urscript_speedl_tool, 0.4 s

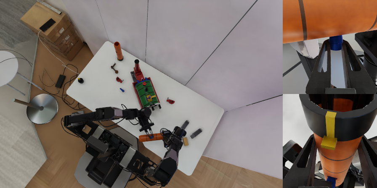R 152 1195 14, -23 94 23, 12 26 -96, 48. L 67 1164 13, 44 21 -87, 90 -7 44, 16. Camera 1323, 0 97 26, 100 0 0

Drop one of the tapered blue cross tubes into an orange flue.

speedl(in_tool([0.000, 0.000, 0.000, 0.00, 0.00, 0.00]), a=5) # right
rq_move(247) # right
speedl(in_tool([0.005, -0.001, 0.001, 0.01, 0.00, -0.01]), a=5) # left
rq_move(255) # left
